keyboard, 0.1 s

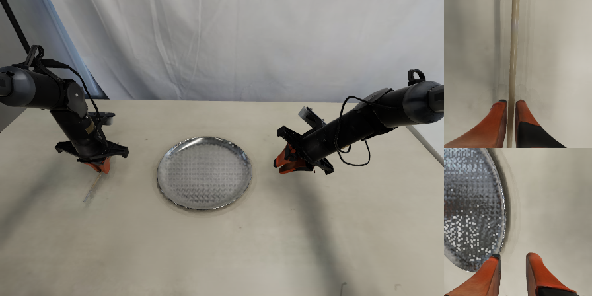R 151 398 348, -58 80 14, 79 60 -15, 21. L -303 441 370, -2 100 5, 100 3 -6, 4. Camera 483, 1 70 71, 100 -1 0

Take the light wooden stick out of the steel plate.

R> a2 f3 w3 j1 x1 L> a1 f2 q1 x4
